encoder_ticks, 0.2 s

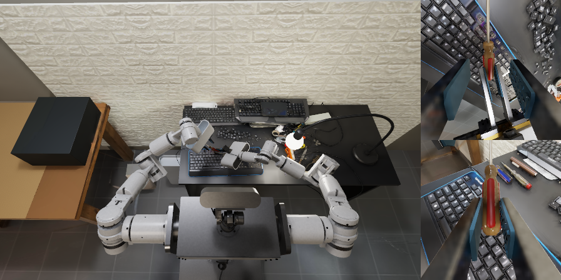R joints -43 77 28 -93 42 49 7, 468 22 117, 43 69 -58, 85 -53 0, 15. L joints -143 -97 148 -88 -43 98 -124, 479 67 171, 15 -31 -94, 76 -57 31, 40. Camera -113 38 1283, 49 2 -87, 1 -100 -2
1560,2921,2369,994,2530,2609,2124,15,420,939,3727,1051,1557,3164,640,40

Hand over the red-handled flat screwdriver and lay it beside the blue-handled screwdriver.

1560,2921,2369,995,2532,2608,2123,0,422,941,3726,1051,1559,3163,641,40
